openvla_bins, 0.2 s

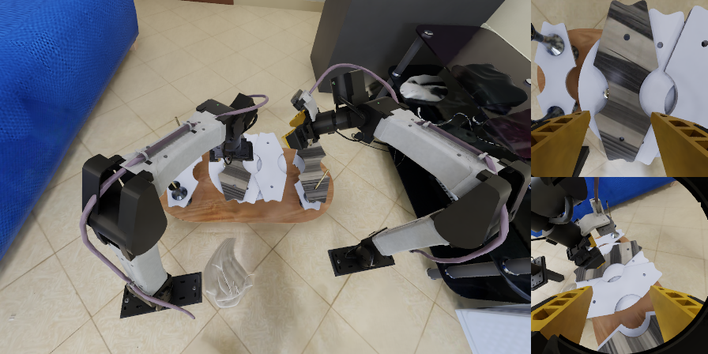R 72 -138 585, -82 7 57, 36 -71 61, 75. L -110 -67 646, -12 21 97, 99 -4 13, 74. Camera 835, 8 -50 -86

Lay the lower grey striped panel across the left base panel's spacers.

119 125 122 138 110 116 206 128 128 128 128 128 128 203
